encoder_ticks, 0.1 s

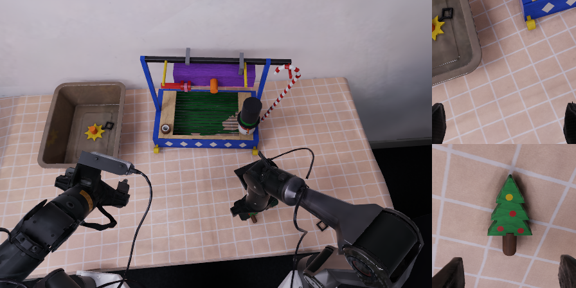R joints 37 88 -44 2 58 15, 167 -165 65, -14 -5 -99, 34 -94 0, 59. L joints -42 56 -52 22 61 -27, 225 191 247, 58 -6 -81, -32 -93 -16, 80. Camera 4 -29 856, 43 -5 -90, -8 -100 2
2474,3045,1543,2066,2711,2224,59,1575,2681,1455,2298,2742,1743,80

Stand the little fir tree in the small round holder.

2474,3045,1543,2066,2711,2225,59,1682,2621,1490,2238,2744,1827,80
